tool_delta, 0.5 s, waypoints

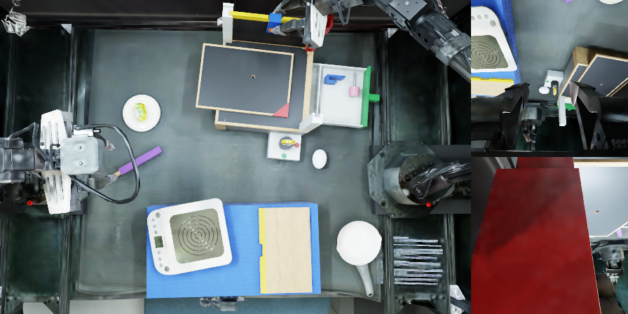R 107 659 352, -76 65 8, -10 0 -99, 32. L -210 554 33, 49 87 5, -12 0 99, 45. Camera 848, 2 100 8, 100 -2 0

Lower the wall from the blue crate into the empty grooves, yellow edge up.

R464512473499502497501 L500500500500500500501
